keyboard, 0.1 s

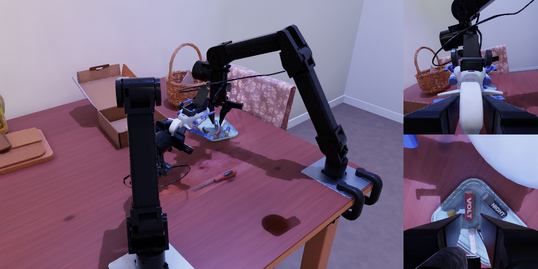R 53 578 1095, -1 100 0, -92 -1 38, 24. L -60 502 932, 52 -6 85, 84 23 -49, 24. Camera 633, 0 50 87, 100 0 0

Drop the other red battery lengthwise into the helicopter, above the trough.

L> x24
